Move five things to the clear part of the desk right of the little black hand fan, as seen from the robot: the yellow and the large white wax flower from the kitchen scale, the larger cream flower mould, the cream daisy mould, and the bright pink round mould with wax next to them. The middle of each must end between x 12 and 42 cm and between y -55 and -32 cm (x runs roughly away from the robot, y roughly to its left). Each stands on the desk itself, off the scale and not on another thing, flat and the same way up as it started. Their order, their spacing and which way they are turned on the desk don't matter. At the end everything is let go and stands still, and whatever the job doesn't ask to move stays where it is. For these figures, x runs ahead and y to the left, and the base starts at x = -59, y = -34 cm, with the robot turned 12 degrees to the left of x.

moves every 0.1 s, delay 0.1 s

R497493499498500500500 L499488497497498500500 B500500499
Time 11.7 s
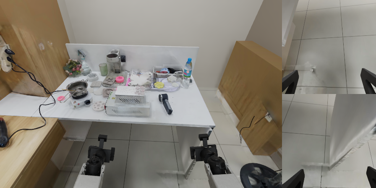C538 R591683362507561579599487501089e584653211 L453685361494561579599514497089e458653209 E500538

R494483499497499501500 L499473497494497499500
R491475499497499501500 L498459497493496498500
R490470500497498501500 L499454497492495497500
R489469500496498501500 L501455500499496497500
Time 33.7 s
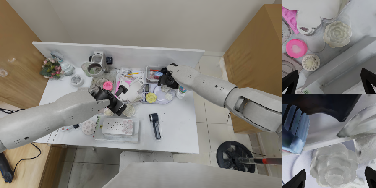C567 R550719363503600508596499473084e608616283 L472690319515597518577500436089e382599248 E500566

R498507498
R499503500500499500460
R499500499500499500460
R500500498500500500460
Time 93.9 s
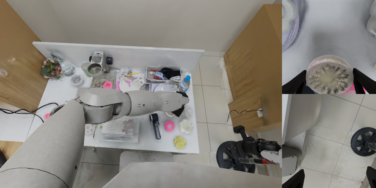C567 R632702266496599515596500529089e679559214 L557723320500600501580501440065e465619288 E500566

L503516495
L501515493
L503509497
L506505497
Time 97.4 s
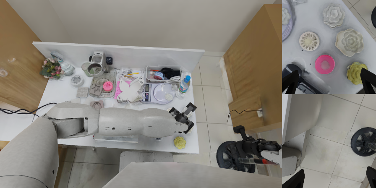C567 R632702266496599515596500529089e679559214 L560694300527592528573499431089e439624277 E500566

L498499502
hold
hold
hold
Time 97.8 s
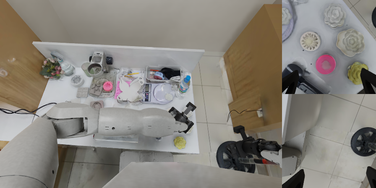C567 R632702266496599515596500529089e679559214 L559694300527592528573500431089e439624277 E500566

hold
hold
hold
hold
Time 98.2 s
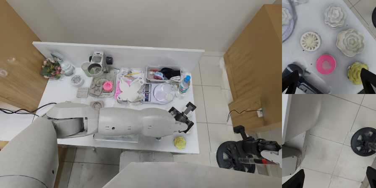C567 R632702266496599515596500529089e679559214 L559694301527592528573500431089e438624277 E500566

hold
hold
hold
hold
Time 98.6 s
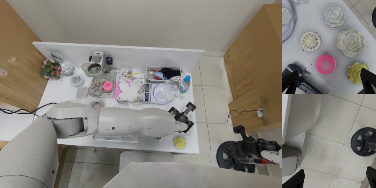C567 R632702266496599515596500529089e679559214 L559694301527592528573500431089e438624277 E500566

hold
hold
hold
hold
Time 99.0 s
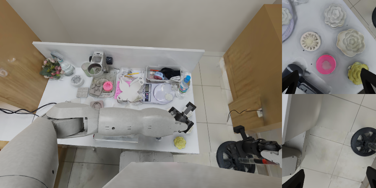C567 R632702266496599515596500529089e679559214 L559694301527592528573500431089e438624277 E500566

done
